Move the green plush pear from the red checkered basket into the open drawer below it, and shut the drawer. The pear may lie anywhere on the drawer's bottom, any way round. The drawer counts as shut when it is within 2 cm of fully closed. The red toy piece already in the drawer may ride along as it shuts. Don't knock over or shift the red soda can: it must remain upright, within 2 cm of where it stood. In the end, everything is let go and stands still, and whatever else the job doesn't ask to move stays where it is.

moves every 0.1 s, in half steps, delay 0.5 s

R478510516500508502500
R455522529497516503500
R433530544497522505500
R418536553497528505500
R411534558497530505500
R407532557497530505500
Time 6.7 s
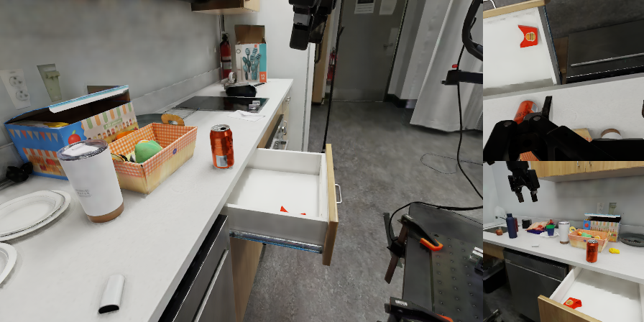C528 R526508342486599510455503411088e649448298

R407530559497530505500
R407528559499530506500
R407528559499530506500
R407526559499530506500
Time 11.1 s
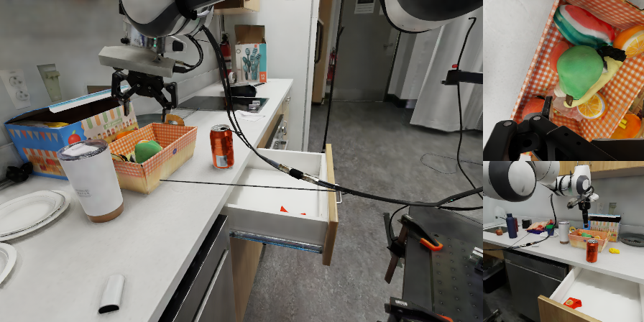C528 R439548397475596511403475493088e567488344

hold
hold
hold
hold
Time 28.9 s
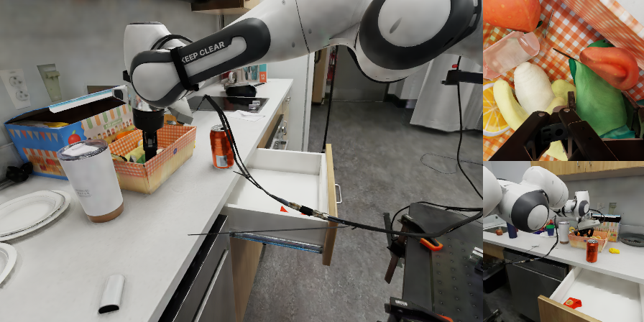C528 R437580397480598509532515407047e562504349

R500506502
R500506502
R500496502
R498486502
R497472503
R497460505502500502490
R494446509501500504490
R496434509503500507490
R498418508503500507490
R501402506503500507490
R505382503503500507490
R512370501
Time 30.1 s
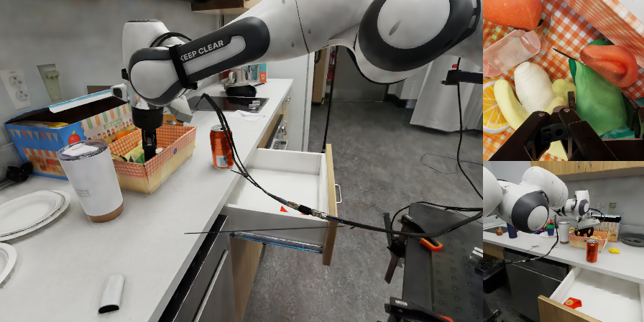C528 R436578397480597509532515406047e562504349

R530366492500500500490
R545368483497500495490
R563374475494500490490
R575382466491498486490
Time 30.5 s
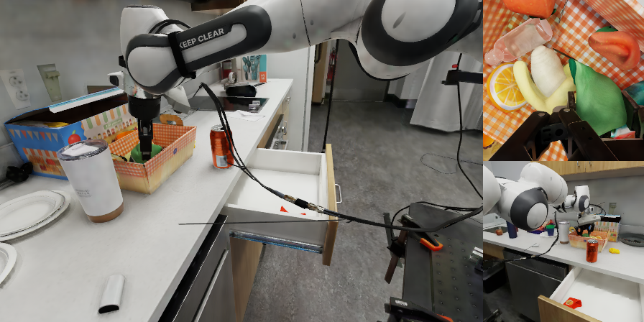C528 R434569398476596511531518407047e563502349

R562416471492498490490
R546446476493498494490
R533474483495498497490
R525490487495498497490
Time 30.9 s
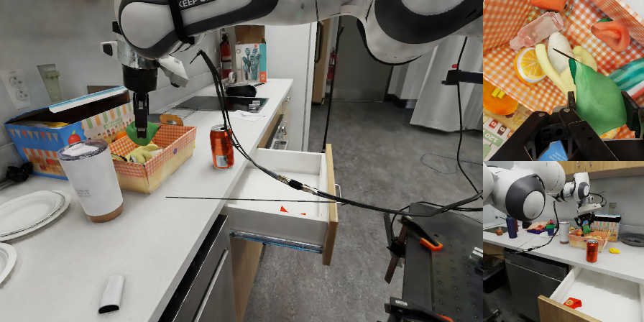C528 R436554397476596512531519407047e565496348

R521492488494498499490
R519486490
R518484492
R514490493
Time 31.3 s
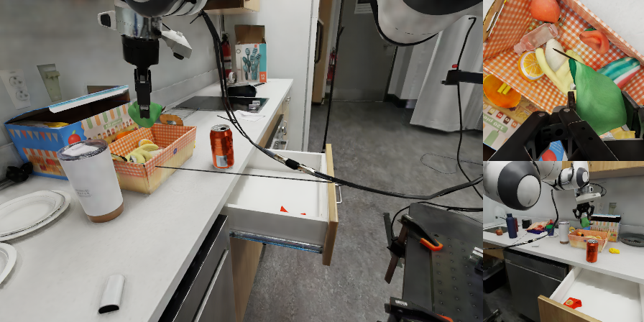C528 R442542395480597511532517407047e568489347

R510500492
R503508495
R497510497
R493508503
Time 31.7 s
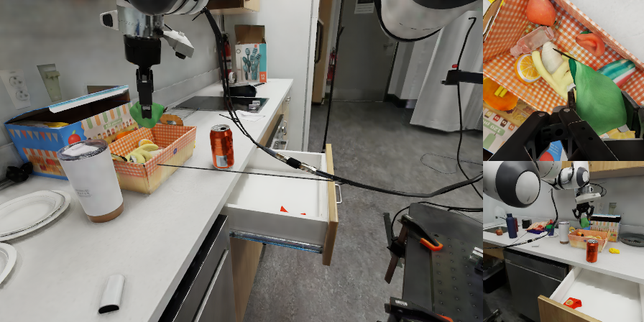C528 R443541394480598509531515406047e569487347

R491502504
R490500506
R493500505
R493500503
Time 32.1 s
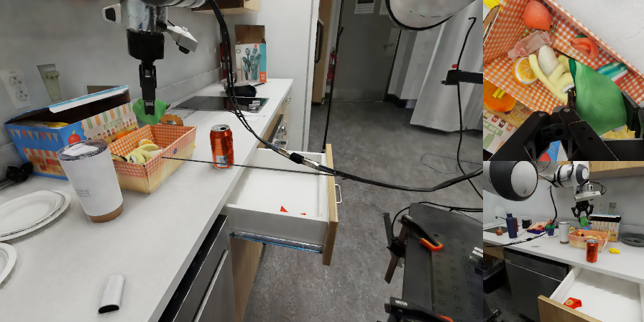C528 R446541393481598508532514406047e571484347

R493500503
R496500501
R496500501
R496500501
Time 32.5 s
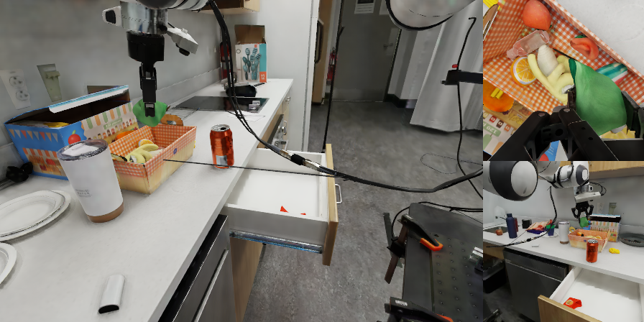C528 R445541393481598508533514406047e571484347

R496500501
R496500501
R496502501
R496502499
R496500499
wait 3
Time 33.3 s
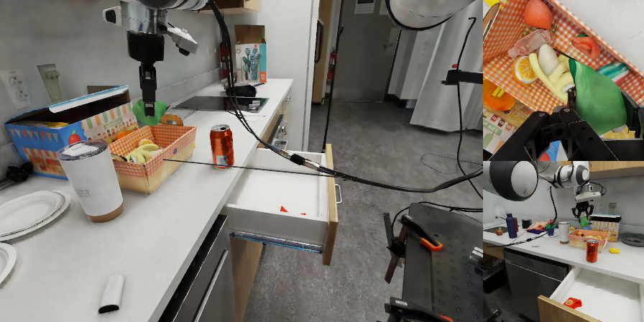C528 R445541393481598508532514406047e571484347

hold
hold
R504500501
R504500501
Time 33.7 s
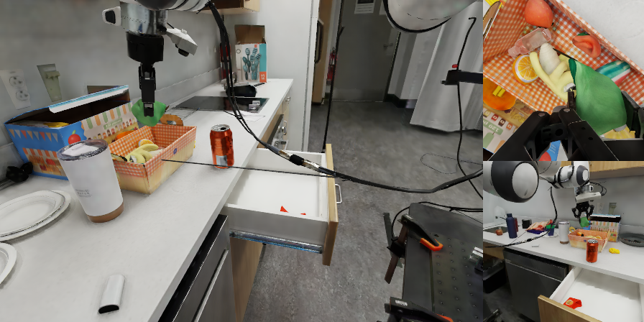C528 R444541393480598508532514406047e570485347

R533504497500504498490
R561506493499508496490
R590510490499512496490
R612506486498514498490
R627504481498518498490
R636506479499520496490
R640510478499520496490
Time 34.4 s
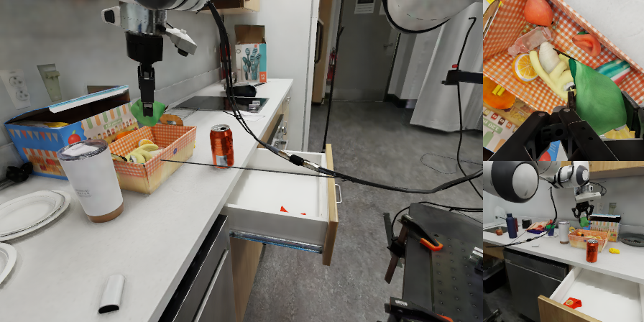C528 R445542393480598508532514406047e572483347

R640512478501520496490
R641514483501520496490
R641516484500520498490
R638516488500522498490
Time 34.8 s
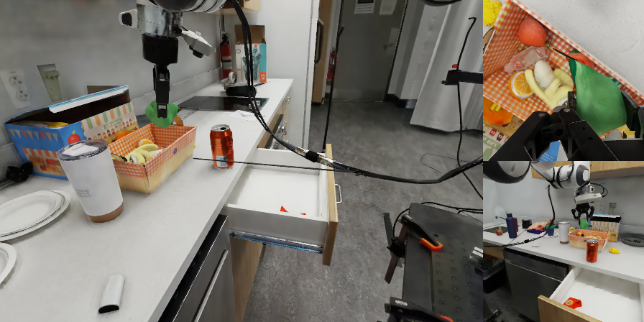C528 R456543394481598506529512405047e581473346

R637516492500522498490
R636516498502520498490
R633514501502520498490
R631514509502520498490
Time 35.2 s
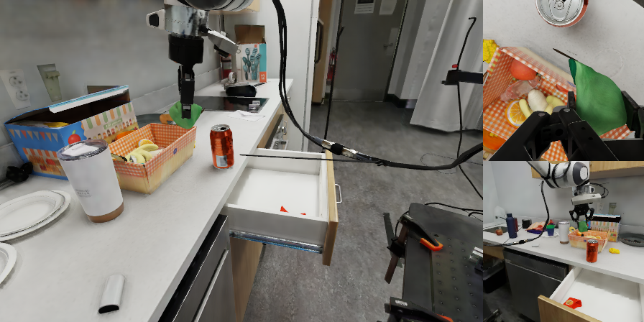C528 R471544393484598506523510403047e591462343

R630514513502518498490
R627514520502518498490
R623516526504516499490
R620516531504516499490
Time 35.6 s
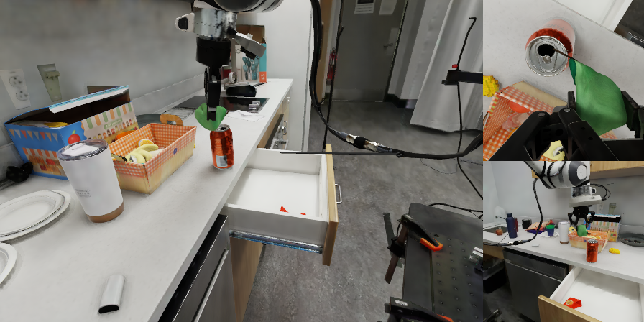C528 R486546394486599506516508402047e600455338

R615516534504514499490
R613516538502514498490
R608518541502514498490
R603522544502514500490
